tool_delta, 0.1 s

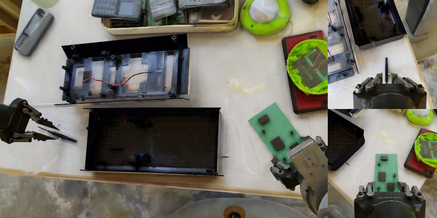R -16 843 111, -27 86 43, 84 0 54, 56. L -505 828 161, 32 94 -12, -35 0 -94, 19. Camera 853, -29 93 22, 96 29 0

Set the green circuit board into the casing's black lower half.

R511501485500500500491 L517497476503503503542
